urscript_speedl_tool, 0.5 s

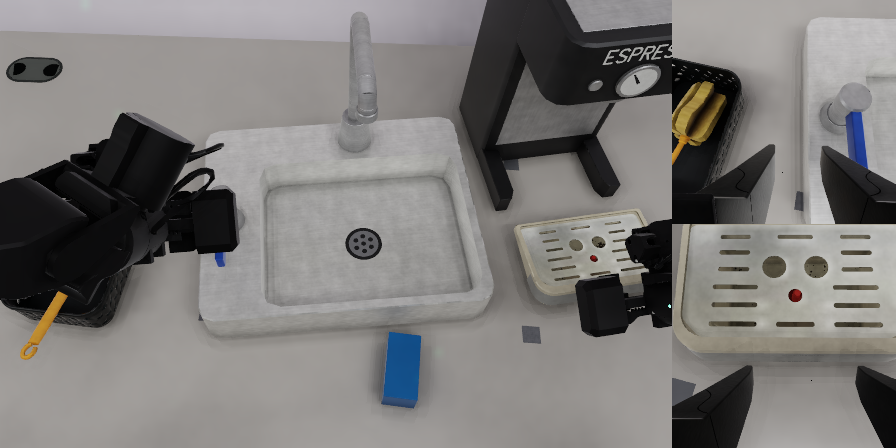R 355 644 291, -8 87 48, 99 0 16, 64. L -197 535 330, -5 80 60, 100 0 8, 30. Camera 710, 0 85 52, 100 0 0

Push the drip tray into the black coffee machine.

speedl(in_tool([-0.027, -0.006, 0.004, 0.01, 0.03, 0.02]), a=5) # right
rq_move(47) # right
speedl(in_tool([0.000, 0.000, 0.000, 0.00, 0.00, 0.00]), a=5) # left
rq_move(158) # left
